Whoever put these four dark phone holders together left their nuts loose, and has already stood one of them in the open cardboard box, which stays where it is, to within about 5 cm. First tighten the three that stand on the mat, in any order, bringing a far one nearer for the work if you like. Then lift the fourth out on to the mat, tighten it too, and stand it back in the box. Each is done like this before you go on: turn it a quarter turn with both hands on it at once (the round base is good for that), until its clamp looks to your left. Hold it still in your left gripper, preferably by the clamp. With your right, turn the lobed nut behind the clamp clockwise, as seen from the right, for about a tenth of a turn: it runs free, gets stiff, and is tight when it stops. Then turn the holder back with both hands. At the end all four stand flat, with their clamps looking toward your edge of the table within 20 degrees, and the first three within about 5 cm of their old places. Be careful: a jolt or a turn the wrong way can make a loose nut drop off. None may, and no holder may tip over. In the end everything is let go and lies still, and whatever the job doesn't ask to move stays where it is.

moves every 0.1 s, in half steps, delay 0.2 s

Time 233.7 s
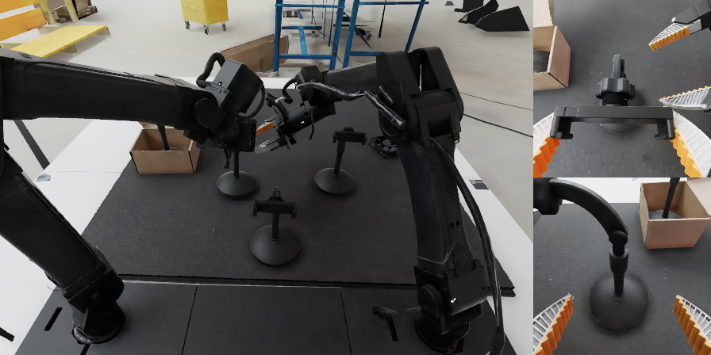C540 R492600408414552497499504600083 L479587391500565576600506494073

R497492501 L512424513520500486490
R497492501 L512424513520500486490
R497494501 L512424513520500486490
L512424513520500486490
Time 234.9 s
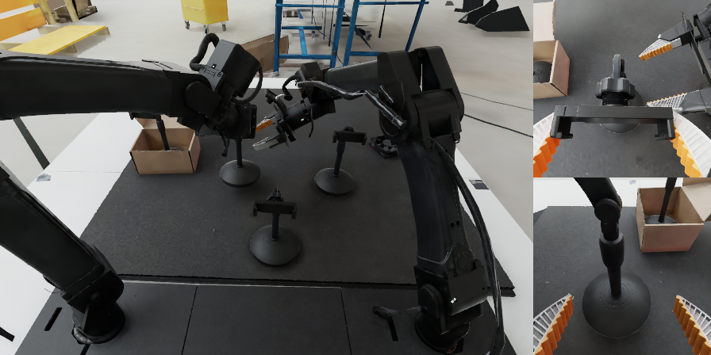C540 R492598409414551499500502600083 L480579391504562579600503493073

L500498506
L501500504
hold
L500506500
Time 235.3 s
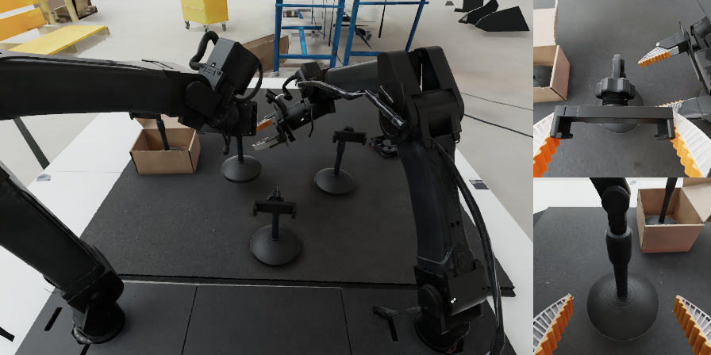C540 R492598409414551498499502600083 L480577392504559580600502494073

L500506500
R501504498 L500506500
L500506500
L500506500
R501504498 L500506500
L500506500
L500506500
R506492494500504500500 L500506500
R515482488500508500500 L500506500
R531462473498514499500 L500506500
R545442469502520501500 L500504500
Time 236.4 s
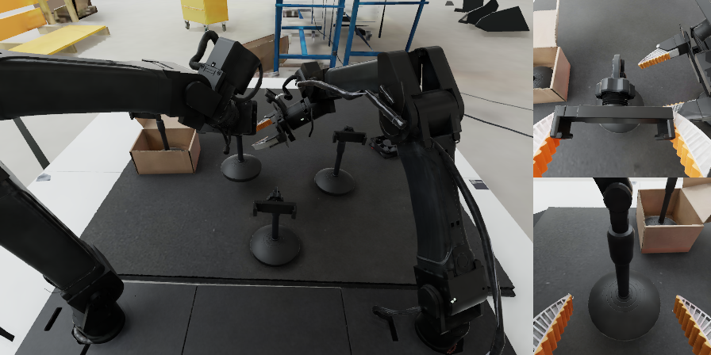C540 R492598408414551498500503600083 L480577393504559581600501494073

R538446482504518499500
R545450486507522498492
R554462485503528497492
R557476478499528496495 L501502498
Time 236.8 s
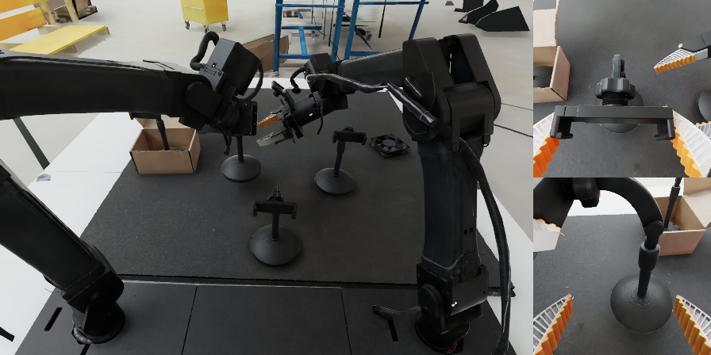C540 R496589401413549502504503600081 L480578393504559581600502494073

R564472476504532495500 L503502514500502500490
R566474475508532496500 L506500530
R559494477504530495494 L511498557500504500490
R548504490504526495494 L516492580
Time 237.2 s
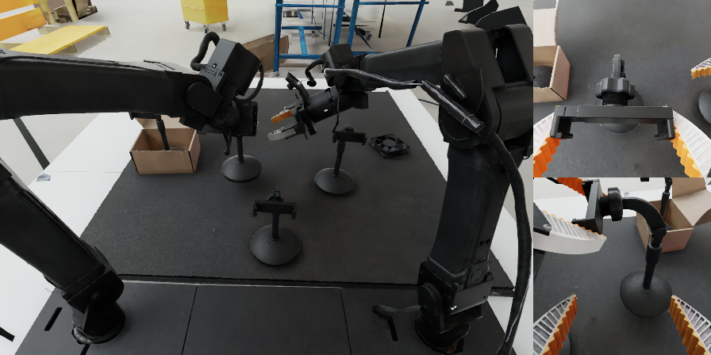C540 R503583394414549510514504599076 L480578393503560580600502494073

R531512507504518495500 L511486565503506497490
R522518514504514495500 L512484568503508497490
R517516517504512495500 L517486572501508498490
R515514516504510495500 L519488579501508498490
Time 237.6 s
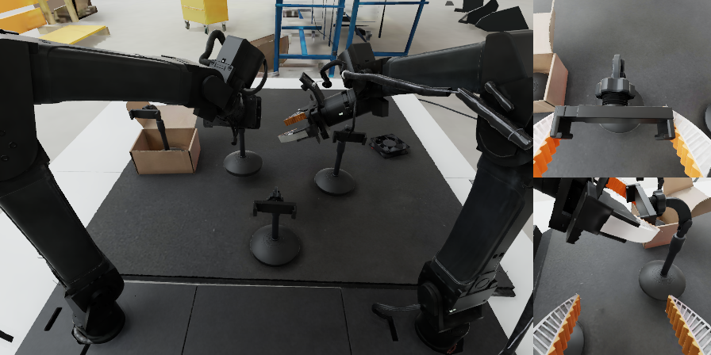C540 R509581389414549516521504598070 L482580403502560580600503496073

R514512515504510495500 L515494582501508498490
R514510515504510495500 L513496581500508500490
R514510515504510495500 L513494577501508498490
R512508513504508495500 L513492581501508498490
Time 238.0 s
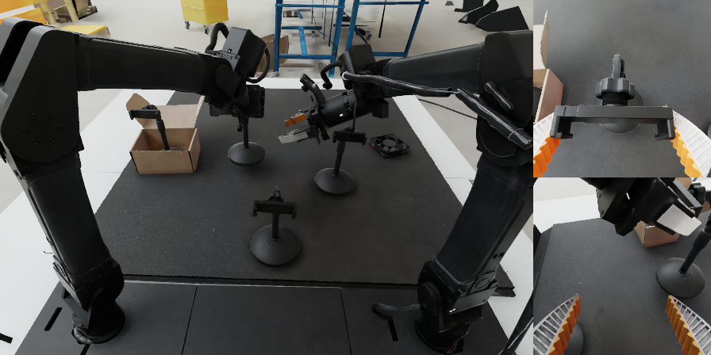C540 R509581390415549517522504597070 L483579415502560580600503496073

R509504510503506497500 L513494581501508498490
R504500506 L514494579501508498490
L511506576498508499490
L509516569498508499490
